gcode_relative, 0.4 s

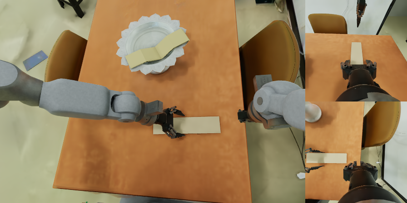R 388 -371 91, 14 0 -99, 6 -100 0, 19. L 379 -148 27, 3 -61 -79, -100 -6 1, 84. Camera 159 -186 849, 36 20 -91, 8 -98 -18

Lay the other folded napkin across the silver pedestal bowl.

T1 G91 G1 X0.0 Y0.0 Z0.0 A0.0 B0.0 C0.0 S20.4
T2 G91 G1 X1.7 Y0.6 Z0.1 A-0.2 B-0.1 C0.2 S85.4
